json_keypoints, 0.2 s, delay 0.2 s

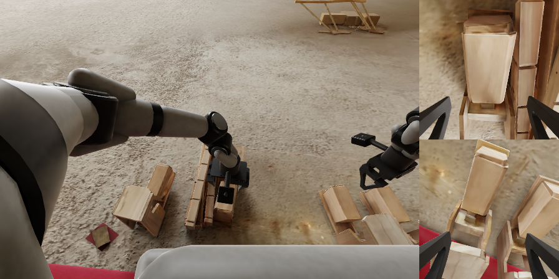R 397 -413 230, 0 -1 -100, 42 -91 1, 74. L 427 3 161, 1 0 -100, 16 99 0, 77. Base. Camera 65 60 740, 70 0 -71, 0 -100 0
{"right": {"points": [397.1, -412.6, 350.2, 377.3, -370.6, 229.9, 416.9, -456.1, 230.5]}, "left": {"points": [426.4, 2.9, 281.0, 435.2, 51.1, 161.2, 419.3, -44.8, 160.8]}, "base": [0.0, 0.0, 0.000]}

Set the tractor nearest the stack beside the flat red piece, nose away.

{"right": {"points": [397.1, -412.7, 350.3, 377.2, -370.2, 230.0, 417.2, -456.7, 230.6]}, "left": {"points": [425.3, 3.6, 275.6, 433.7, 51.8, 155.8, 417.5, -43.8, 155.4]}, "base": [0.0, 0.0, -0.001]}
